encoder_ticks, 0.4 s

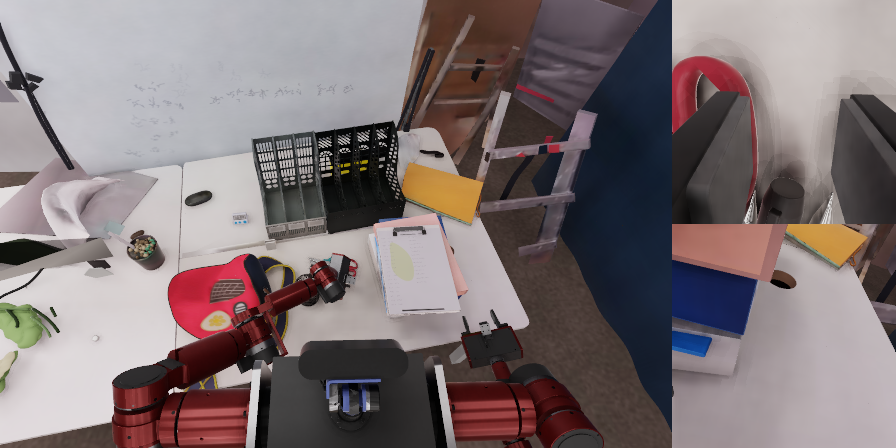R joints 52 -91 78 116 -51 -14 -153, 291 -438 161, 94 0 -35, 11 -95 30, 78. L joints -127 -126 146 -26 -13 49 48, 491 -31 26, 25 -35 -90, -91 24 -34, 26. Camera -82 33 1311, 54 -2 -84, -3 -100 1
2641,1010,2941,3370,1470,1893,304,78,598,619,3711,1754,1904,2608,2596,26

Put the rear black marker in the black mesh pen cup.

2641,1010,2941,3370,1470,1893,304,78,586,615,3701,1782,1894,2591,2611,26
